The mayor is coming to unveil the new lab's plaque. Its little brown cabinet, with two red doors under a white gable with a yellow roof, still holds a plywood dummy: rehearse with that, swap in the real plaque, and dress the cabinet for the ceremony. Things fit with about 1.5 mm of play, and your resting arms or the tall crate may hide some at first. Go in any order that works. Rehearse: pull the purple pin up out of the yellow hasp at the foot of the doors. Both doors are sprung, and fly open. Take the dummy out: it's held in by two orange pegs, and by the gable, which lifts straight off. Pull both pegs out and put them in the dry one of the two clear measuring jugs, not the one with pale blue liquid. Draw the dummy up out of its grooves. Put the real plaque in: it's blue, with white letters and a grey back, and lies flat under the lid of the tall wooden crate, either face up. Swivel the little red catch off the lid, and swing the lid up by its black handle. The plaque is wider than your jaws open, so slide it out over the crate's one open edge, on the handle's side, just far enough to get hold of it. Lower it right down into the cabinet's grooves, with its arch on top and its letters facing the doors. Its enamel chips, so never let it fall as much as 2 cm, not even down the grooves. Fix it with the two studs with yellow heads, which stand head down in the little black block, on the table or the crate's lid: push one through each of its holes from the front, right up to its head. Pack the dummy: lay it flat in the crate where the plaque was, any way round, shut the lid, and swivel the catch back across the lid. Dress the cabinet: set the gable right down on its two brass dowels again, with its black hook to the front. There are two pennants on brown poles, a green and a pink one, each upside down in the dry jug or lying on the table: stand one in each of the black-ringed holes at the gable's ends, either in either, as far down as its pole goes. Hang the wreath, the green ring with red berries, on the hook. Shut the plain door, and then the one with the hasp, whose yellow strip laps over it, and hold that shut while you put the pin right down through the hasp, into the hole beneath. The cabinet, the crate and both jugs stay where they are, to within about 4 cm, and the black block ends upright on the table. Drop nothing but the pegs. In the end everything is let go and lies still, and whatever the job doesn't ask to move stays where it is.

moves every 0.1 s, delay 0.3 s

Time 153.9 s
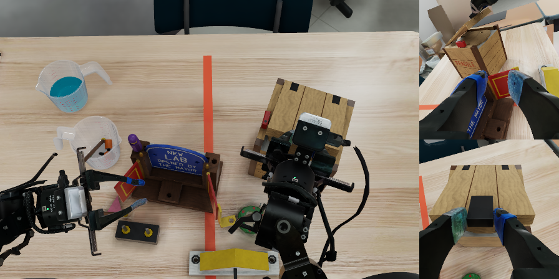C564 R543657329530548583594501466026e545646237 L481661307598504520518533407022e420621259

R497517495496500502500
R497517496496500502500
R497517496496500502500
R497515497496500502500
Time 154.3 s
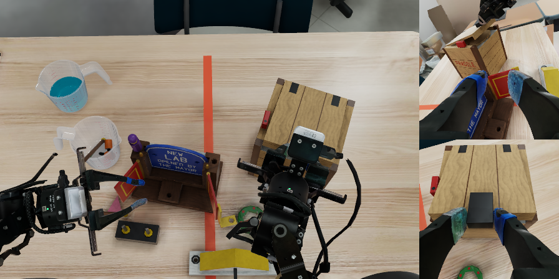C564 R542665327529552580594501466026e543645233 L481661307598504520518533407022e420621259

R497513497497500502500
R498512497497500502500
R497511497497500502500
R497512497497500502500
